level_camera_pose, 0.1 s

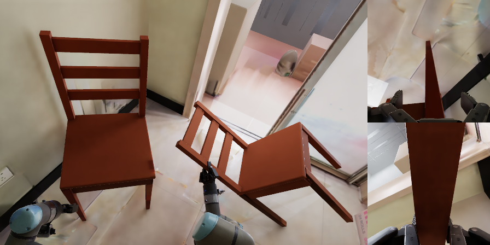R 312 1082 670, -13 -23 96, -47 87 15, 37. L -364 1038 372, 0 88 47, -100 2 -4, 87. Camera 1447, 12 74 67, 99 -16 0
R578770417487477596453587515037 L409760343500588547400502496087

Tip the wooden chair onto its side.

R578770414485475596453587515000 L409760343500588547400502496088
